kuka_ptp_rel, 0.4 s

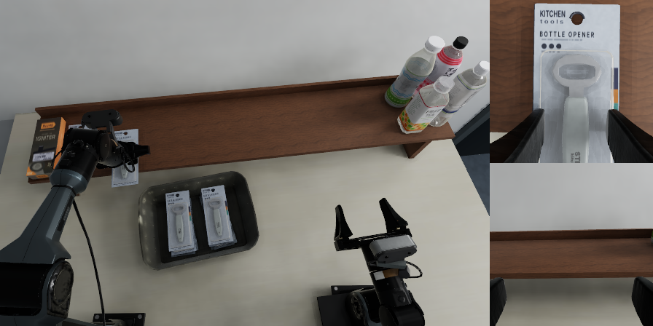R joints 4 2 0 2 4 0, 190 -290 242, 100 6 1, 6 -100 -3, 100. L joints -2 98 -78 5 54 -13, 406 261 188, 38 1 -92, 5 -100 0, 46. Camera -3 9 902, 45 -7 -89, -11 -99 2

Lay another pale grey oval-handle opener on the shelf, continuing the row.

L: PTP_REL {A1 5.16, A2 3.88, A3 -4.97, A4 -2.40, A5 1.08, A6 6.25}
L: GRIP(39.1)
